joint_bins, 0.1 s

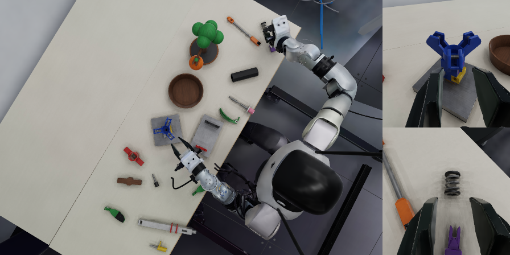R joints 1 -68 -7 8 90 32 -28, 269 -420 40, 59 -38 -71, -56 -83 -2, 32. L joints -6 4 -3 -36 -2 45 -10, 322 107 96, 93 -28 -25, -28 -96 1, 25. Camera 293 65 1083, 2 -3 -100, -83 -56 0

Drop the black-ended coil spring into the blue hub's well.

129 128 128 128 128 128 128 104 128 128 128 128 128 128 128 80
